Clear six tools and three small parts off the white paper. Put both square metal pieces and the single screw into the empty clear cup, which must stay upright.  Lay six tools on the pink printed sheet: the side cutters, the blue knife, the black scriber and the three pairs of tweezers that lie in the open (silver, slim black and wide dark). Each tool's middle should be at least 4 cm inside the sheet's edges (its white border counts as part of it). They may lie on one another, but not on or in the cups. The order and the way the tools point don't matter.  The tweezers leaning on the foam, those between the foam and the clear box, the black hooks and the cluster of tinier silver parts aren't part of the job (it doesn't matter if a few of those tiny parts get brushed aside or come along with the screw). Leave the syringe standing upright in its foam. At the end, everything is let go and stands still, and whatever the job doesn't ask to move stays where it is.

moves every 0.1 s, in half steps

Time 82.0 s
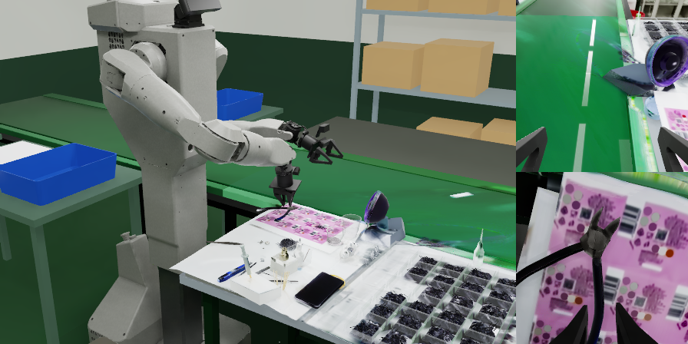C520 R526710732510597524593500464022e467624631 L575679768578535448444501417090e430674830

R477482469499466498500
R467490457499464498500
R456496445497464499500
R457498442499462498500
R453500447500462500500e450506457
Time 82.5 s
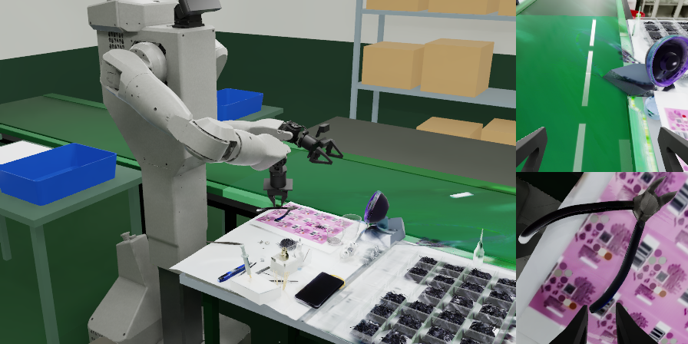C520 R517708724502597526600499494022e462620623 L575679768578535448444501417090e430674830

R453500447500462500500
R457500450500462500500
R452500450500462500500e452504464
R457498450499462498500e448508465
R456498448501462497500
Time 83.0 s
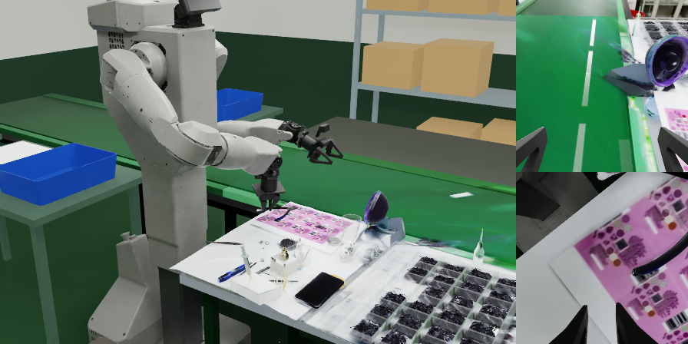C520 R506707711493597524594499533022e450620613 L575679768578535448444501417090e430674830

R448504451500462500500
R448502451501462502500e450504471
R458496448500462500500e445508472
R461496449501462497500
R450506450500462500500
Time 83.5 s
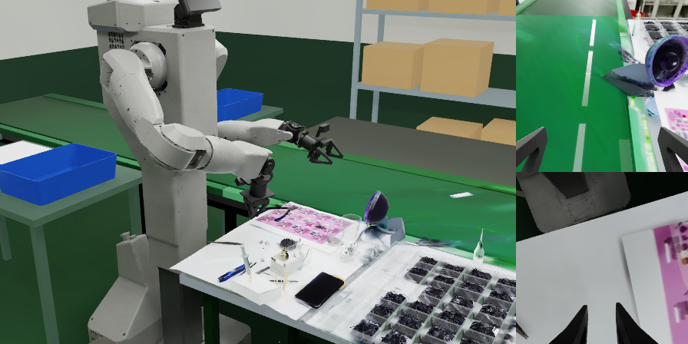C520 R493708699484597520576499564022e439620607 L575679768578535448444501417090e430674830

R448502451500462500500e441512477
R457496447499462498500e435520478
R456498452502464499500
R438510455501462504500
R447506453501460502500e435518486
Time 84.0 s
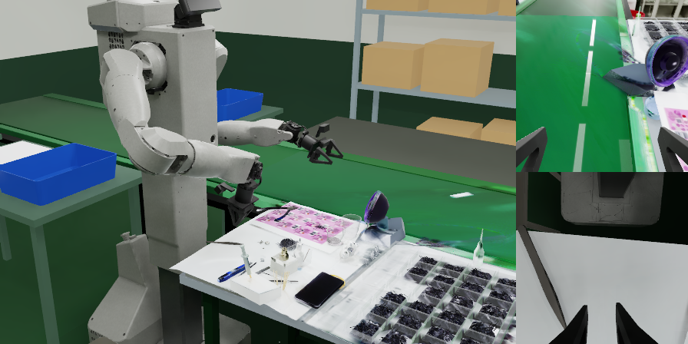C520 R480709687477596513549500587022e427621602 L575679768578535448444501417090e430674830

R462502451499462498500e428530490
R464508457501468497500e428532493
R450522471501478504500
R463520484502482503500
R483516485500484500500e461534507
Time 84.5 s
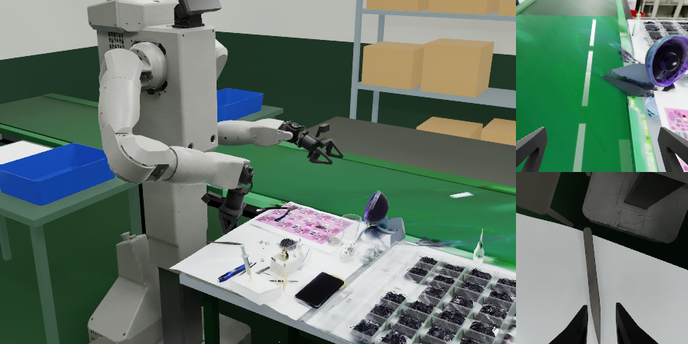C520 R472711678474596507528501596022e416625600 L575679768578535448444501417090e430674830

R494512487501486497500e457544512
R486518493503490501500e454548514
R467524498502494506500
R479518502
R500512500e479528512
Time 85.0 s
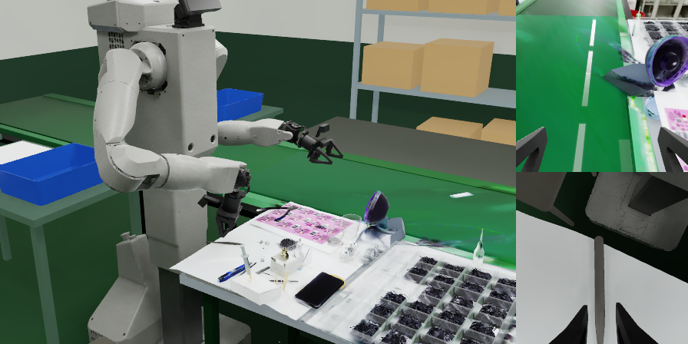C520 R471713677474597505519500598022e409632602 L575679768578535448444501417090e430674830

R505512497e477532516
R495520503
R481522508
R493508504
hold
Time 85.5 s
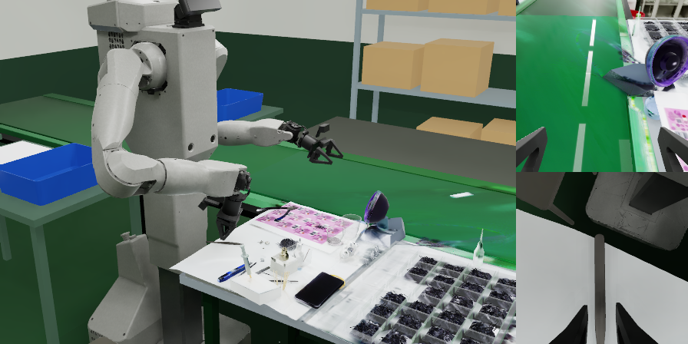C520 R470716677474596505519500598022e406636604 L575679768578535448444501417090e430674830

R504498499
R504498499
R504498499
R504498499
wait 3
R503506498500500500507
R506510498500498500507
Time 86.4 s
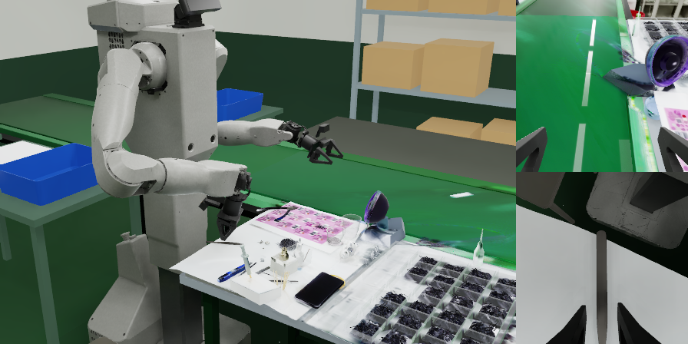C520 R471716676474597505519501598027e406636604 L575679768578535448444501417090e430674830

R506514498500498500505
R507514503
R503512505e495516511
R501512504e492518510
R494514506
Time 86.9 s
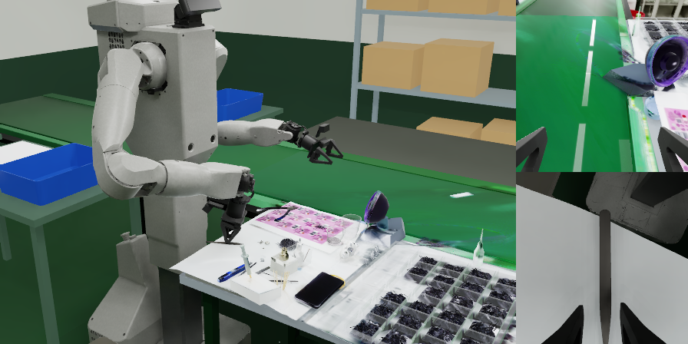C520 R474718675476597505519500598029e406638605 L575679768578535448444501417090e430674830

R489518505
R494516506
R494516506
R494518506
R493514507
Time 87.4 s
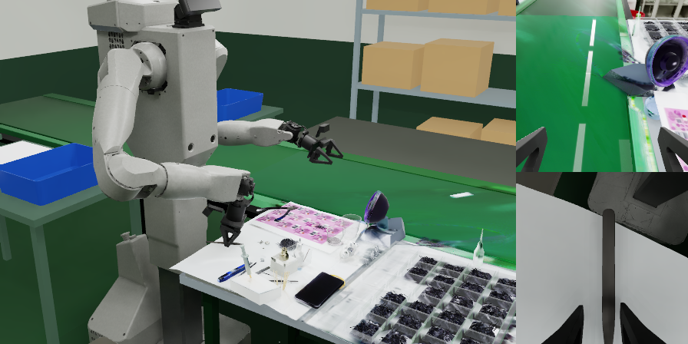C520 R474721674476597504519501598029e406639606 L575679768578535448444501417090e430674830

R493508507
R500500500500500500500
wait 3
R497502502500500500470
R498502501500500500470
R498502504501500502484
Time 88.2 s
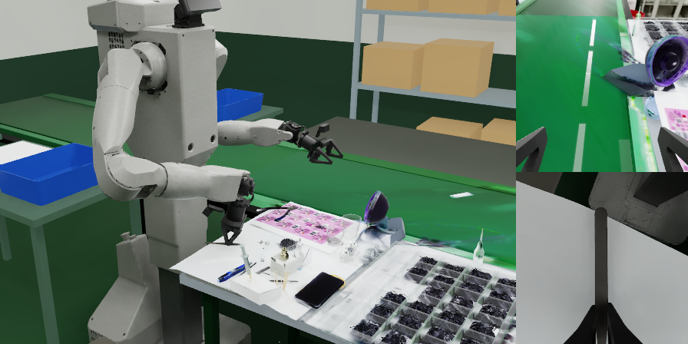C520 R474721674476597503519501598009e406639606 L575679768578535448444501417090e430674830

R498500504501500502492
R498502501500500500492
R499502503500500500492
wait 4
R504486499
R509472499
R512456497
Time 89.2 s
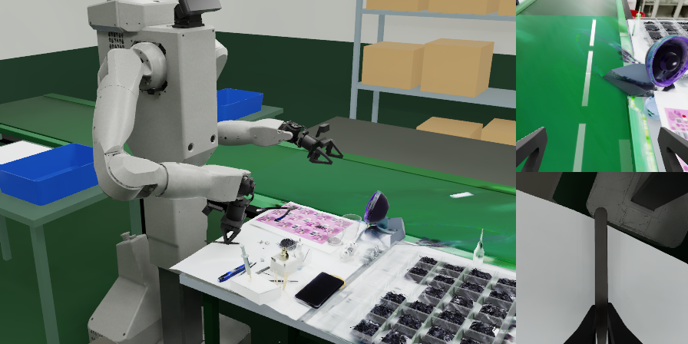C520 R473720675474596505519500598009e407639606 L575679768578535448444501417090e430674830

R518444491
R519448492498512497492
R518456495498524497492
R523468499499534498492
R531474506498538501492
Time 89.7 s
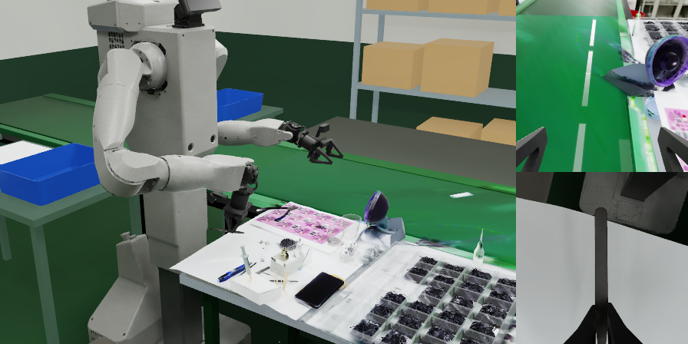C520 R478709677476597509536500593009e409636604 L575679768578535448444501417090e430674830

R546480515497540499492
R553486522499540498492
R555490528500540500492e541502511
R552494528500540500492e543502510
R554496527500538500492
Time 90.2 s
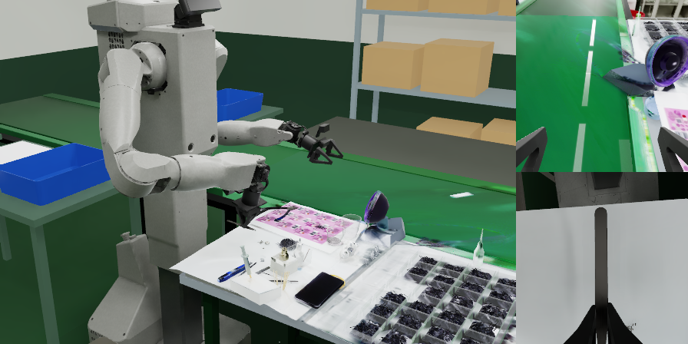C520 R488708682479597516564502577009e416638607 L575679768578535448444501417090e430674830

R562490524499540498492
R560492525499540498492
R553496529500540500492
R548500533501540502492
R552500531500540500492e532512522
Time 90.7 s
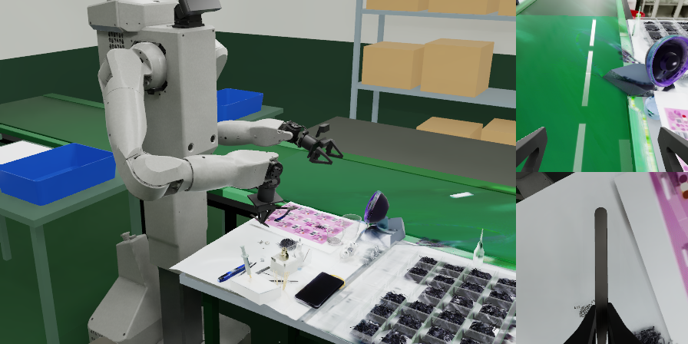C520 R504707689488597521589501546009e424642613 L575679768578535448444501417090e430674830

R553496529502540499492e532512522
R554494527500540500492
R555494528500540500492
R556496530502540499492
R549500534503540501492
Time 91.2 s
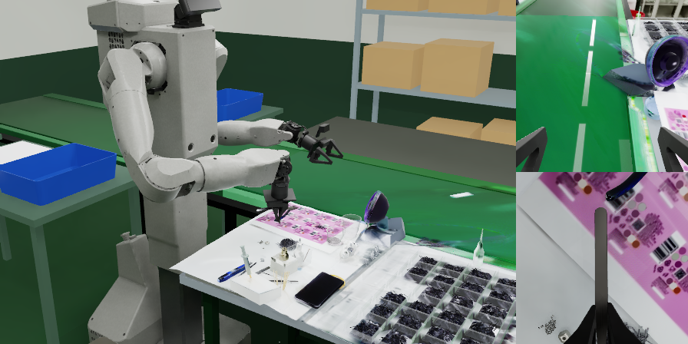C520 R517707696497597524599500511009e431647620 L575679768578535448444501417090e430674830

R547504531501540502492
R549508530501540502492
R549512530503540501492
R542522527503538501492
R530528523501534502492
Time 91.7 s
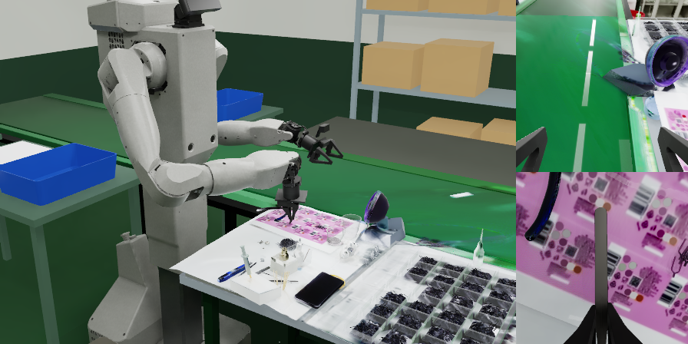C520 R529710702506597523597500476009e435654629 L575679768578535448444501417090e430674830

R517524518501524502492e493540543
R509522511503518501492e484538537
R506522506503518501492
R498524504501516502492
R498518501501512502492
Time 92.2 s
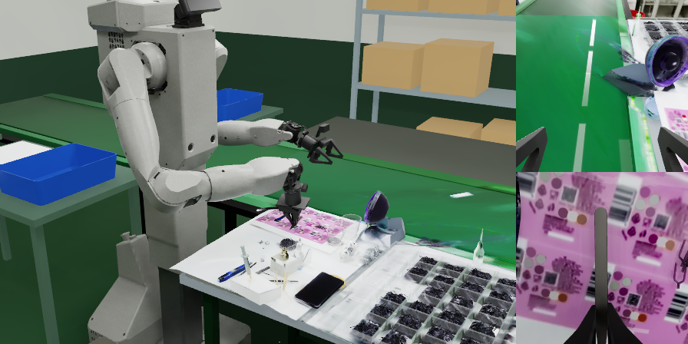C520 R531717704509597523592501462009e433661637 L575679768578535448444501417090e430674830

R503506501501508502492
R503504498e490518521
R505506497e488520522
R498512501
R490518507
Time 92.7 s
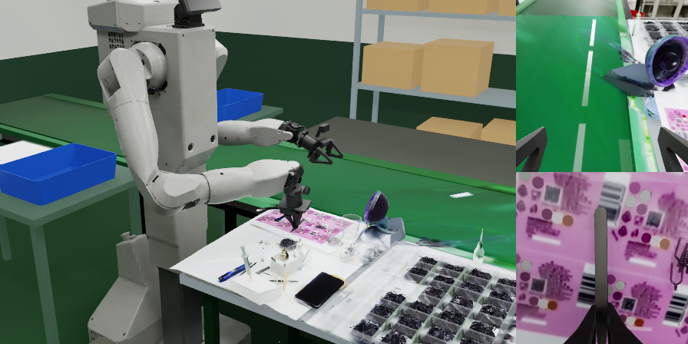C520 R533718703510597522591500458009e432664641 L575679768578535448444501417090e430674830

R496508501
hold
R501496497
R501496497
R501496497
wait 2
R501498497500500500517
R499498498500500500517
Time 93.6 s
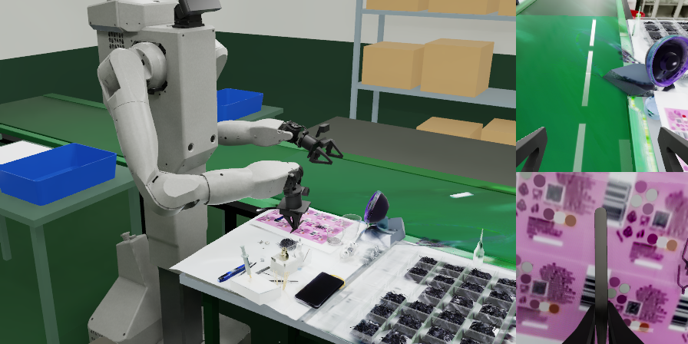C520 R532719704510597522591500458010e431665641 L575679768578535448444501417090e430674830

R504484499500500500514
R512472499
R513460501e510500508
R516446499e511498505
R504452528502498496500
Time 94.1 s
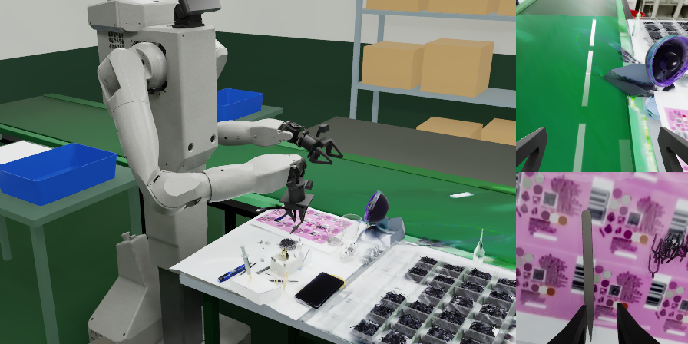C520 R535711702510597522591500458024e433665642 L575679768578535448444501417090e430674830

R484466559502492499500
R476484576500492500500
R475492582502492499500e493540565
R478498589503494498500
R474506563504494502500
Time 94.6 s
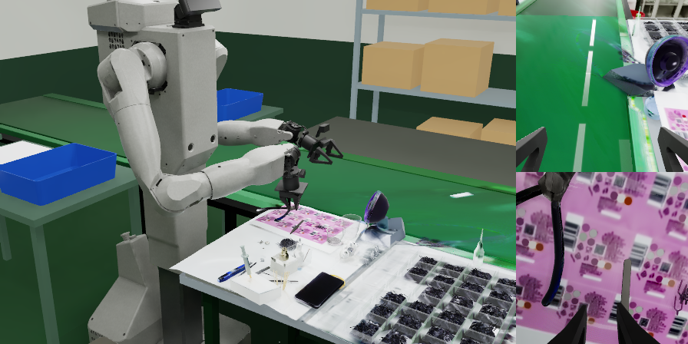C520 R530708719509597523593500463024e433670651 L575679768578535448444501417090e430674830

R482508555503496501500
R486506550
R487506549501498497500
R481506558
R482506545503496501500
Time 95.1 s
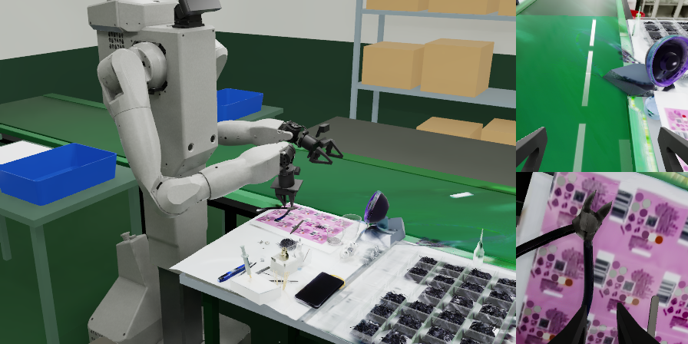C520 R527709728510597524594499465024e431674660 L575679768578535448444501417090e430674830

R490512528
R494516516
R496516512
R497516509e484516534
R494518513e482520541
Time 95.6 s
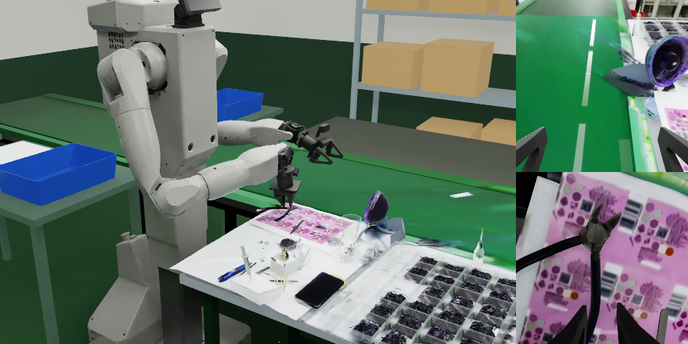C520 R526711731510597523594498466024e429676664 L575679768578535448444501417090e430674830

R492516520
R490518521
R497510509
R498506504e491508523
R499502503e493508522
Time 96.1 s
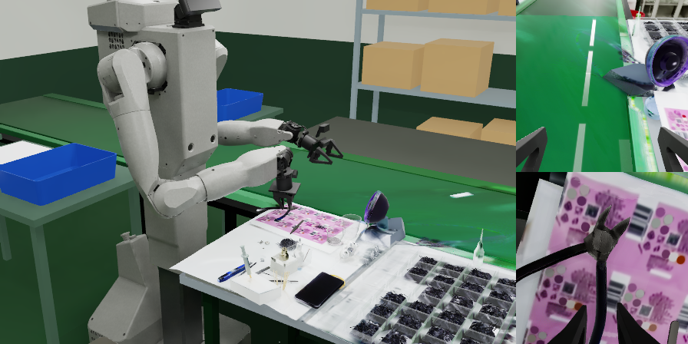C520 R526714733510597524594499465024e426679670 L575679768578535448444501417090e430674830

R497502509
R494502509
R497500507
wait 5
R501506502
R501512502
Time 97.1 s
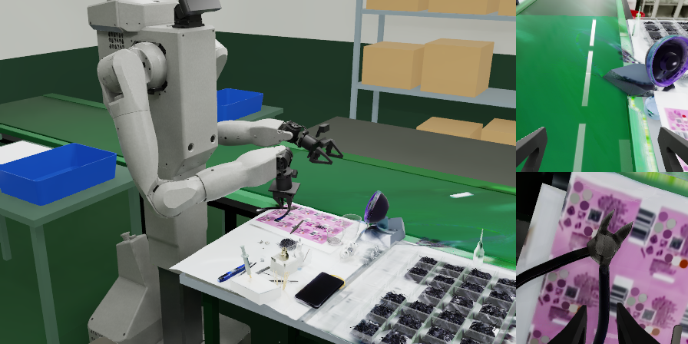C520 R525714734510596525594499465024e426679671 L575679768578535448444501417090e430674830

R499516503
R501518502e488510529
R503512501e488510532
R501510504
R494512506
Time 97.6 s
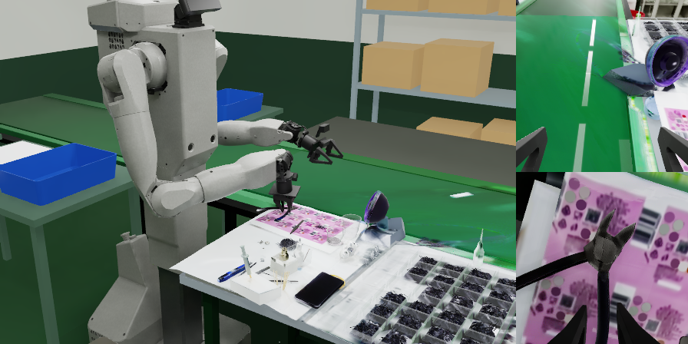C520 R526718735510597524594499466024e423681676 L575679768578535448444501417090e430674830

R500514500
R499516498e488508529
R502510499e489508527
R499506503
R496506505
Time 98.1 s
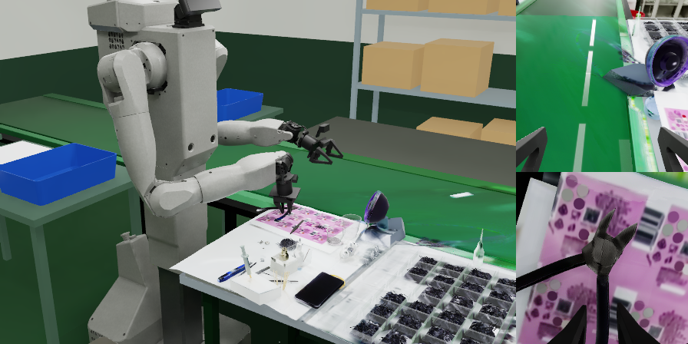C520 R526719735510596524594499465024e422682680 L575679768578535448444501417090e430674830

R497504499
R497504499
R497504499
R497504499
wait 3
R498502501501500502476
R498502501500500500476
R503502498497500499488
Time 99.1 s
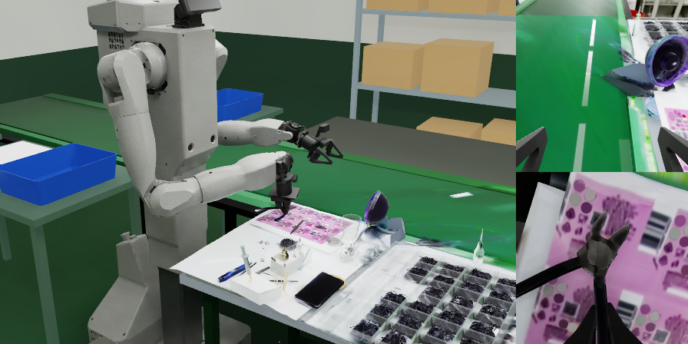C520 R525719736508596526594501466009e422682680 L575679768578535448444501417090e430674830

R504500495497500499492
R504500495497500499492
R502500496499500498492
R508488497
R514472500
R516464494500496500492
R516458492500490500492
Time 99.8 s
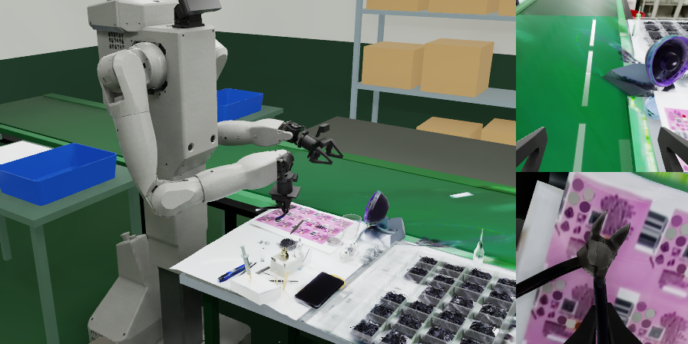C520 R526719735508597524594501467009e423682679 L575679768578535448444501417090e430674830

R526466478501484497492e527488487
R532476472501484497492e529488486
R523484477503490501492
R516496484503492501492
R514502488502492499492
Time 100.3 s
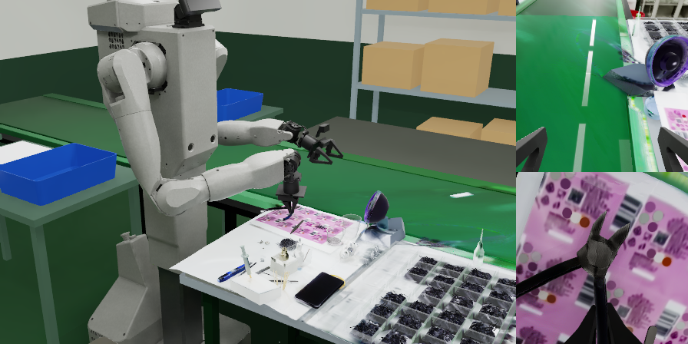C520 R530716730505597524597500478009e429679676 L575679768578535448444501417090e430674830

R512504492503494501492
R512500492503494501492e516490480
R511494495e515490476
R511494495
R507500496
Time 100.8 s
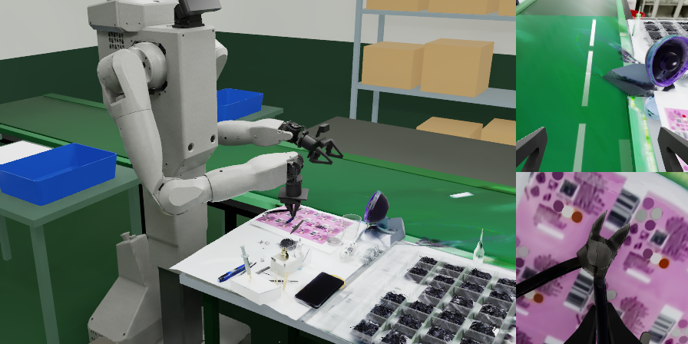C520 R532718729504597525598501481009e431678674 L575679768578535448444501417090e430674830

R503504501
R501504502
R502498503e502496489
R502496503e504496488
R500496500
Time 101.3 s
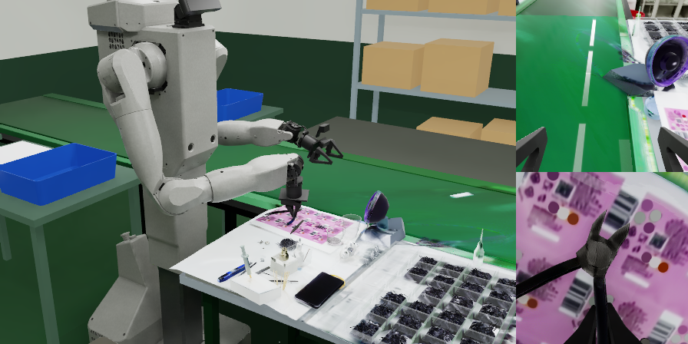C520 R533720729505597526598500482009e431678673 L575679768578535448444501417090e430674830

R499496498
R499496498
R499496498
R499496498
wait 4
R503496501500500500518
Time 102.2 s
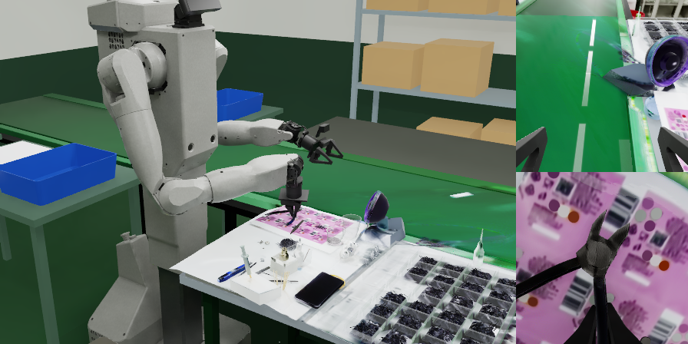C520 R532720729505597526598500482010e431678672 L575679768578535448444501417090e430674830

R503496501500500500518
R507484503500500500515
R511472505
R515458504
R515448504
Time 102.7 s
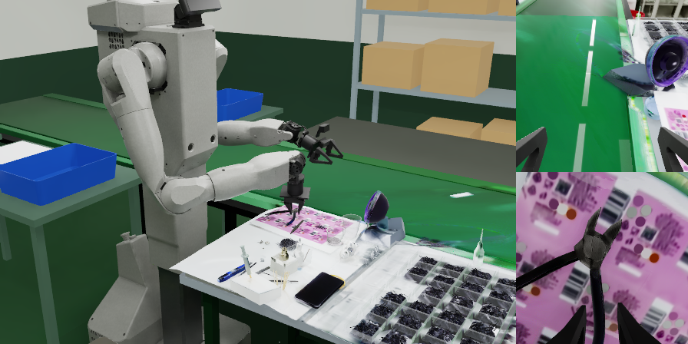C520 R533717728503597525598502481025e433677671 L575679768578535448444501417090e430674830

R498450482499504496500e506486458
R480460456499508496500e482492440
R479482454499506498500
R478502438497510499500
R468506442500510500500
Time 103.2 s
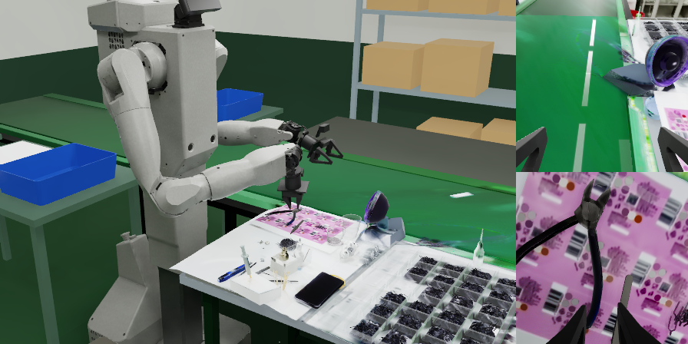C520 R532708720507597524597499476025e431675662 L575679768578535448444501417090e430674830

R458502441500510500500
R468506452500508500500e462498461
R470506448499508498500e461496459
R467502443499508498500
R461500435499510498500
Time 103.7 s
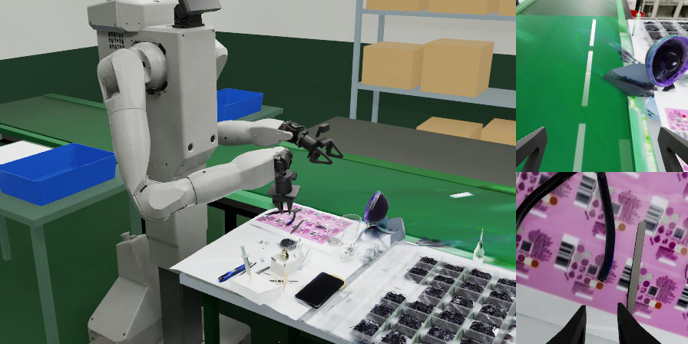C520 R524707707510597524595498469025e421675653 L575679768578535448444501417090e430674830

R469506451500508500500
R468510452498508501500
R466506448500508500500
R462502439502510499500
R470506448499508498500
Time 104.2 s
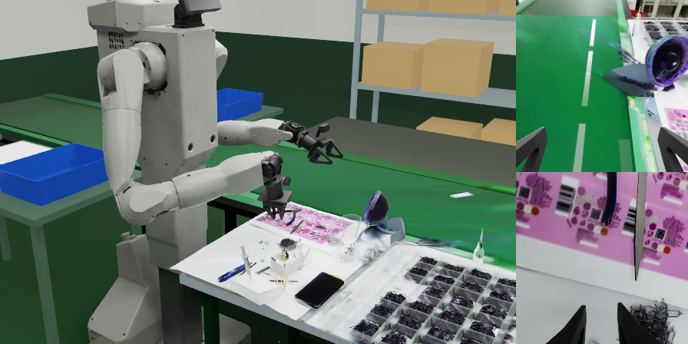C520 R516707692513596523592496461025e408674645 L575679768578535448444501417090e430674830

R468508449497508499500
R466506448500508500500
R459502438500510500500
R469506446498508501500
R468508449500506500500
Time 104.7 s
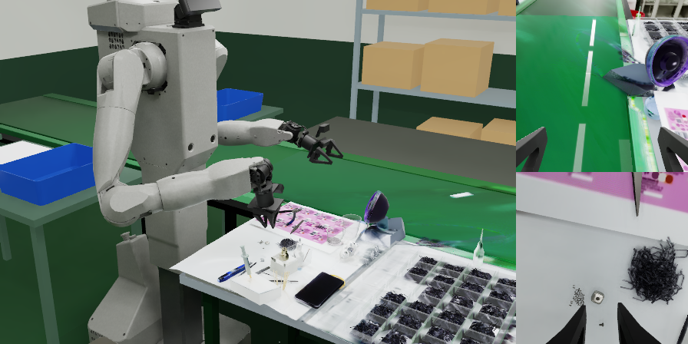C520 R509707679515597520589496455025e398672640 L575679768578535448444501417090e430674830

R467504450501508497500
R460504440499510498500
R465508451498508501500
R468508452498506501500
R466504448500508500500
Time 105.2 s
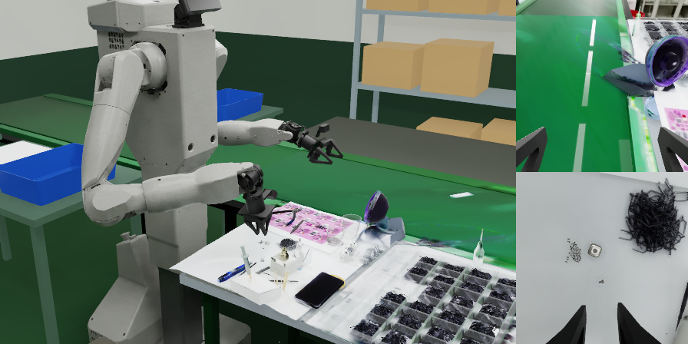C520 R503708667517597519586495449025e388670636 L575679768578535448444501417090e430674830

R459504438500510500500
R467508450498508501500
R467508455500506500500
R467506450502508499500
R459506438499510498500
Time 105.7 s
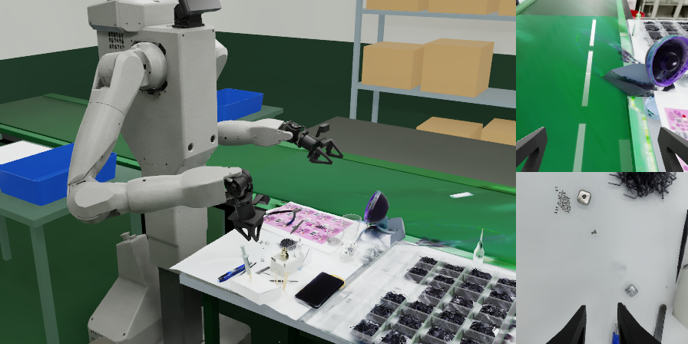C520 R495707652521596518581493442025e377667634 L575679768578535448444501417090e430674830

R465508451498506501500
R466508456498506501500e464494504
R467506450500508500500e462496508
R461506442500510500500
R467510462501506502500
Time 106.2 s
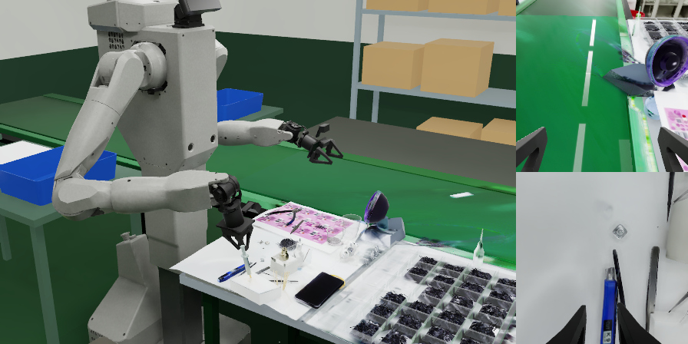C520 R488707638522596515577492437025e368664633 L575679768578535448444501417090e430674830

R467512457500506500500
R469512453500506500500
R467514450
R469514458499504503500
R480508470e483502511
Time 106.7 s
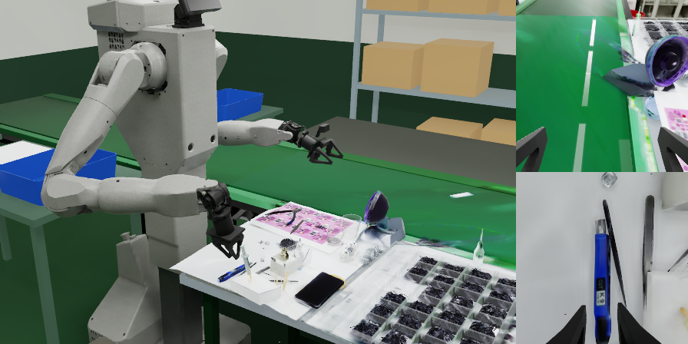C520 R482708627523596514574492434025e362661632 L575679768578535448444501417090e430674830

R486516483e488508515
R490524492
R490526499
R492520498
R493516497
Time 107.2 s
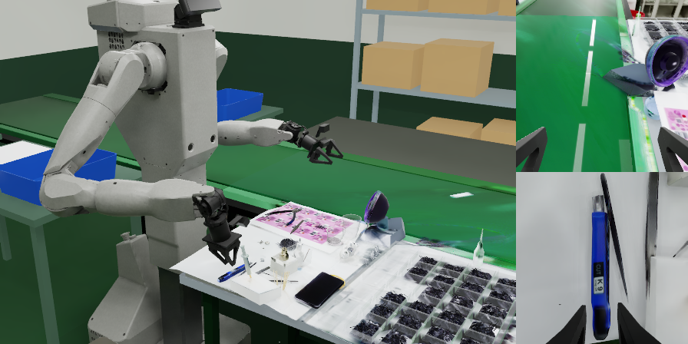C520 R479712624522596514574492434025e360662633 L575679768578535448444501417090e430674830

R494516494
R496514493
R497514495
R499508498
R498504501
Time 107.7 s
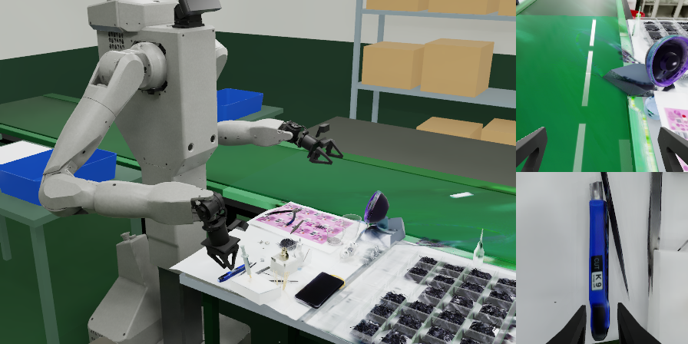C520 R478714622522597514574492433025e359662633 L575679768578535448444501417090e430674830

hold
R499502503
R501504504
R499504503
hold
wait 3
